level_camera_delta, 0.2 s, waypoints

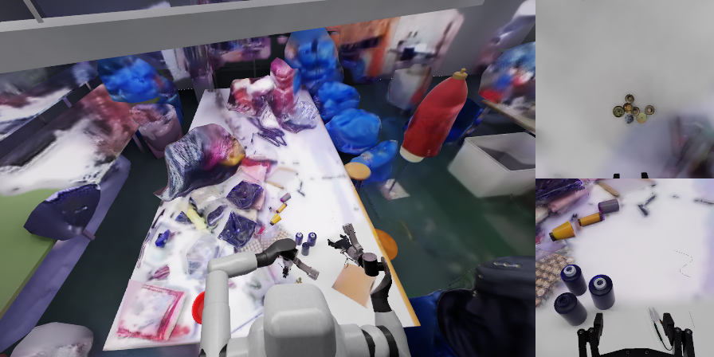R 341 1039 542, -29 56 78, 94 -1 35, 71. L 79 1171 424, 5 100 1, -50 4 -87, 26. Camera 1247, -2 72 70, 100 3 0

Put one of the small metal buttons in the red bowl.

L506505499499504503499
